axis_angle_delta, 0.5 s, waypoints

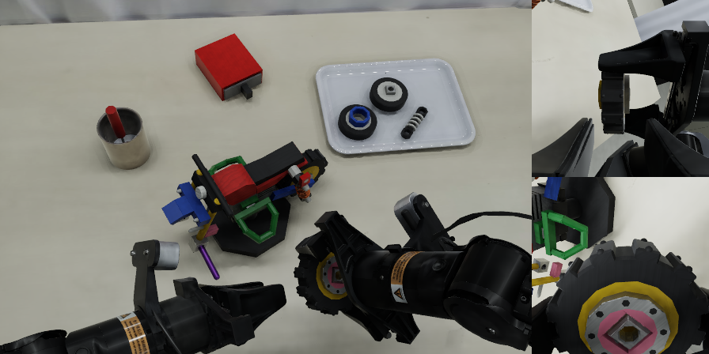R 167 -85 167, 32 42 -85, -64 -56 -52, 87. L 135 -1 206, 38 -86 -34, -33 -47 82, 37. Camera -6 20 737, 47 -5 -88, -4 -100 4

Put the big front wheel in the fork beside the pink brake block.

right position: -0.1 0.7 1.3; rotation: 0.89 -0.46 -0.06 3.2; gripper: 4.7
left position: 0.1 -0.6 0.2; rotation: -0.83 -0.53 -0.17 1.3; gripper: 3.8
